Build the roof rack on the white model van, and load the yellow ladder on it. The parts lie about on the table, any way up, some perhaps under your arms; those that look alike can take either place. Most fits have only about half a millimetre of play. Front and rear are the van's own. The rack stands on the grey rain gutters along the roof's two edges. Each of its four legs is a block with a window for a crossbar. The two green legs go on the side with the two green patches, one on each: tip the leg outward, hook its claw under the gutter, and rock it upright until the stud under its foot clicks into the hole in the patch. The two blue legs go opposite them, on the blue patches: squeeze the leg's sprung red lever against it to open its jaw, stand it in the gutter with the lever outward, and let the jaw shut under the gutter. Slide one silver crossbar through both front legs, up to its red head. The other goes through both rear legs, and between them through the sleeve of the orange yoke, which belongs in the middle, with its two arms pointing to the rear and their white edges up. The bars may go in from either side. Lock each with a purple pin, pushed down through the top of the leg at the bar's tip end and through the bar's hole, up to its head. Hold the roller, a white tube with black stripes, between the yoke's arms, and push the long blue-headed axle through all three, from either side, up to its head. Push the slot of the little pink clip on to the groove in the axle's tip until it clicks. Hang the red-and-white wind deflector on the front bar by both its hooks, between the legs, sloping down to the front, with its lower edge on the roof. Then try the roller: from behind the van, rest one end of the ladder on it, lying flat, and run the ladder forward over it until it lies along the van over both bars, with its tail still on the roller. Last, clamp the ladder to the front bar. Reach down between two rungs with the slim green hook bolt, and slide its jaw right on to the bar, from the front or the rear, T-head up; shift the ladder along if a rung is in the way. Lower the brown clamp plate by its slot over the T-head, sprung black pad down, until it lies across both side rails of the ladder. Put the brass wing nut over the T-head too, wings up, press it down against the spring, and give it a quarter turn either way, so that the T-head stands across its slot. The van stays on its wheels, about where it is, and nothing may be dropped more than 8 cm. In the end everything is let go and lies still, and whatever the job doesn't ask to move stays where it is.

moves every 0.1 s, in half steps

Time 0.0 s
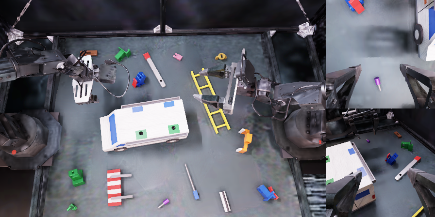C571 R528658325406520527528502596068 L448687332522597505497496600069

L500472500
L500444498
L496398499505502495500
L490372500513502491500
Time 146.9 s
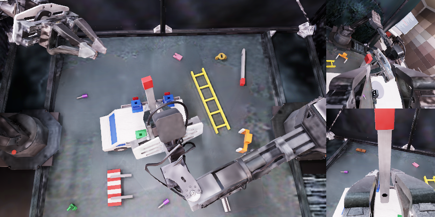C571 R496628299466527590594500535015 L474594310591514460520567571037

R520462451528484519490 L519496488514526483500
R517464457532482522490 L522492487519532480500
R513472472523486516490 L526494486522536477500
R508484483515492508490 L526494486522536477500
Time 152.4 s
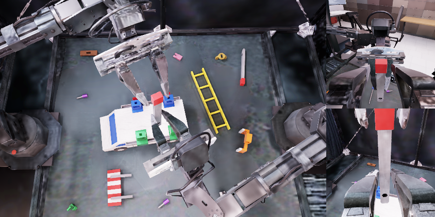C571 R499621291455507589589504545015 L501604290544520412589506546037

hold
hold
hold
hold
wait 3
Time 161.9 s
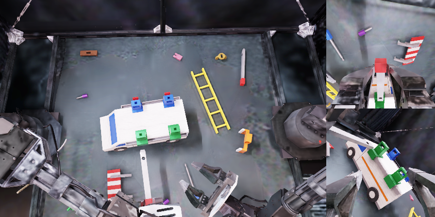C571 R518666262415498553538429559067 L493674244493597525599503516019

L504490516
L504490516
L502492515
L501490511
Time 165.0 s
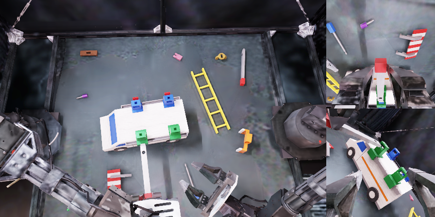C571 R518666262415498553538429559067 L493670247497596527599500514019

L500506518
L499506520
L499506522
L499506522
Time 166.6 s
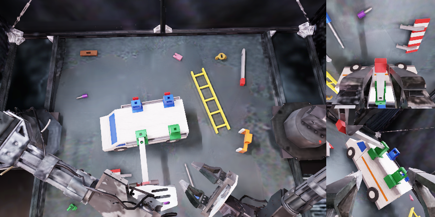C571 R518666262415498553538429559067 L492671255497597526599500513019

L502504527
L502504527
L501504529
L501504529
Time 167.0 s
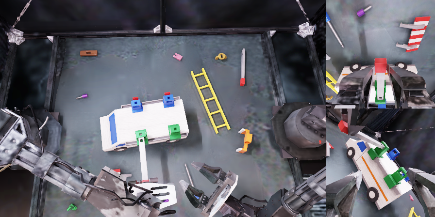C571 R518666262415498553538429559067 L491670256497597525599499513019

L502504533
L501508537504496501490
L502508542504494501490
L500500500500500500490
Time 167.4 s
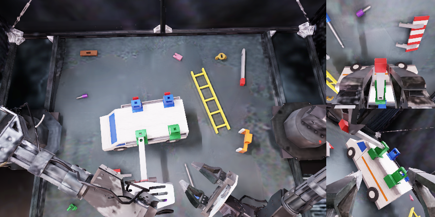C571 R518666262415498553538429559067 L490670256498597524599499511019

L500500500
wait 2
L502500500
L503500497
L504500491498500500490
L504502493
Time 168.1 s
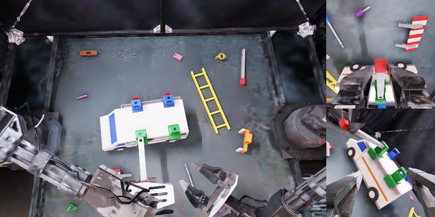C571 R518666262415498553538429559067 L490669256498597524599499511019

L505502497
L505502495
L505504495
L505504495
L505504497
L505506497
L502506499
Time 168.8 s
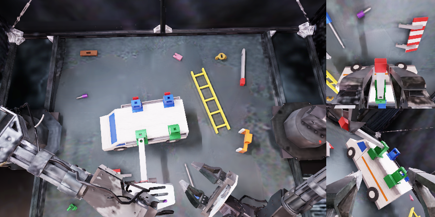C571 R518666262415498553538429559067 L491669255499597523599499511019

L500506498
L500506498
L500506498
L502506500
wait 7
L502502500504498501490
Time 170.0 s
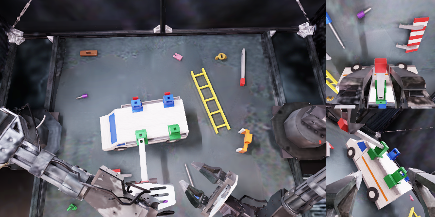C571 R518666262415498553538429559067 L491670255498597524599499512019

L503506503506496501490
L507506506507494504490
L505504505507494504490
L502504509504496501490
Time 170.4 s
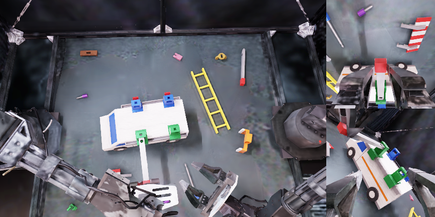C571 R518666262415498553538429559067 L492671255496596527599500514019

L499498512
L497498514
L495498519
L494496523
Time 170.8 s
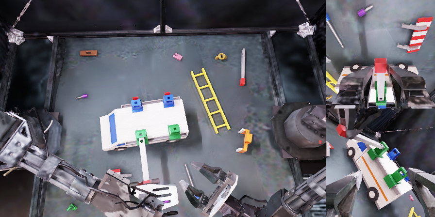C571 R518666262415498553538429559067 L492672256496596527599500514019

L494492525
L495490530
L496488532
L495490536
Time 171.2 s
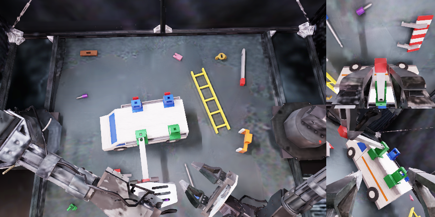C571 R518666262415498553538429559067 L492672257496596527599500514019

L496488534
L495488530
L493488527
L495488528
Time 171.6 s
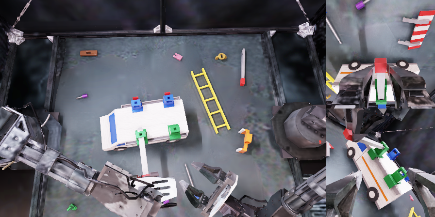C571 R518666262415498553538429559067 L491673260496596527599500514019

L493488527
L493488527
L495488530
L495488530
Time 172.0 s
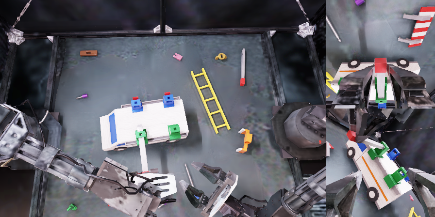C571 R518666262415498553538429559067 L491672262496596527599500514019

L494488523
L494488525
L494488525
L493490527
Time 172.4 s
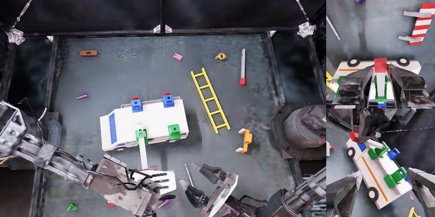C571 R518666262415498553538429559067 L491672264496596527599500514019

L493490527
L493490527
L493490527
L493490529
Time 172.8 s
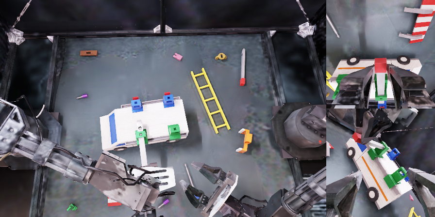C571 R518666262415498553538429559067 L491672265496596527599500514019

L493490529
L493490529
L493490527
L493490529
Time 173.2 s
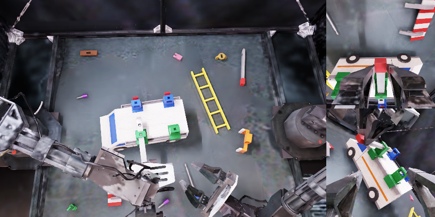C571 R518666262415498553538429559067 L490672268496596527599500514019

L493490529
L493492529
L493490527
L493490529
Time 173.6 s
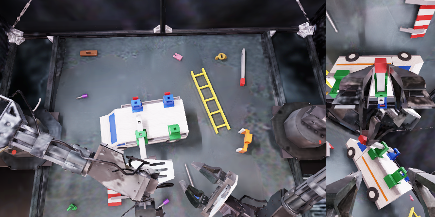C571 R518666262415498553538429559067 L490672270496596527599500514019

L493492529
L491492529
L491492527
L493492521
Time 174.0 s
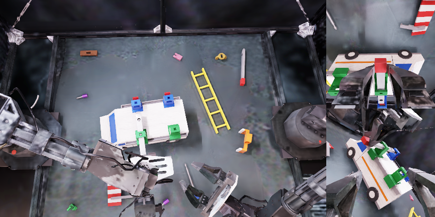C571 R518666262415498553538429559067 L490672272496596527599500514019

L494492517
L494492515
L494492515
L496492509
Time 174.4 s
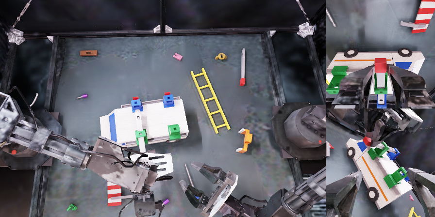C571 R518666262415498553538429559067 L489672273496596527599500515019

L497494505
L498494501
L500500500
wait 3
L500498502496500499490
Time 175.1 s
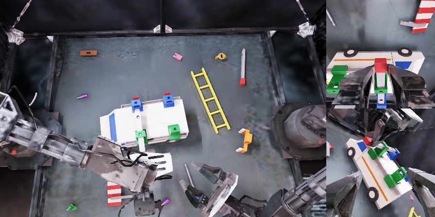C571 R518666262415498553538429559067 L489672274496596527599500514019

L499494504490500500490
L499492506488500499490
L498494510492498498490
L497496512
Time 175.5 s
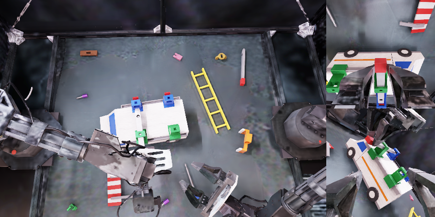C571 R518666262415498553538429559067 L489671275497597522599500514019

L497498512
L497498514
L496500516
L498500518
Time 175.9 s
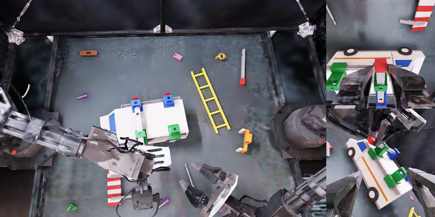C571 R518666262415498553538429559067 L488671276498598522599499514019

L498500518
L498500516
L496500516
L498500516
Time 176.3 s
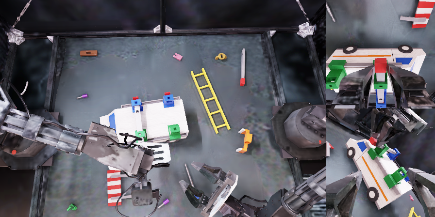C571 R518666262415498553538429559067 L488671278498598522599499514019

L497500514
L500500510
L500498510
L500500510
L500500510
L500500510
L500500510
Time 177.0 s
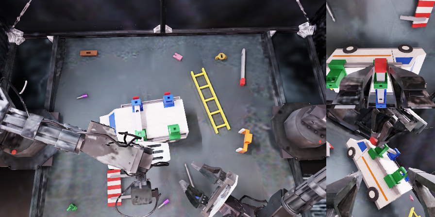C571 R518666262415498553538429559067 L488670279498598521599499514019

L500500510
L501500506
hold
hold
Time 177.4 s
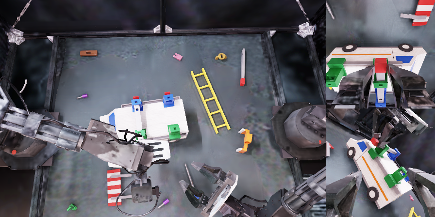C571 R518666262415498553538429559067 L488670280497598521599499515019

hold
L499498498
L499496498
L499496498500500500518
L498496500500500500518
L499496498499502498514
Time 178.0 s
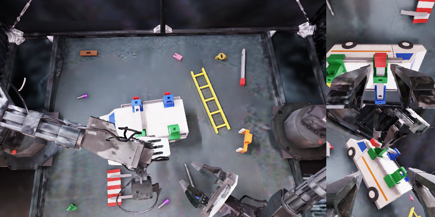C571 R518666262415498553538429559067 L488669282497597522599499516035

L499502485
L498506483
L499506487
L499504489
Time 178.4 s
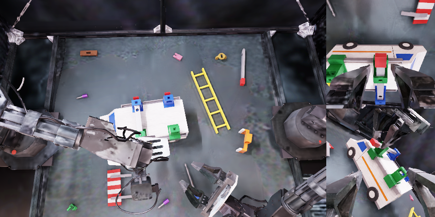C571 R518666262415498553538429559067 L488669281498598521599499515036

L499506479
L501508471
L501508469
L503508480
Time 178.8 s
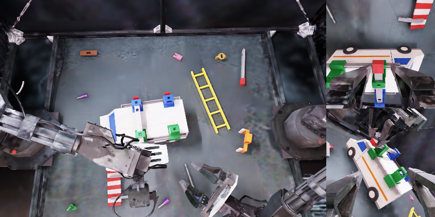C571 R518666262415498553538429559067 L487670277499598521599498513036

L506508485
L507506487
L508506483
L508506485
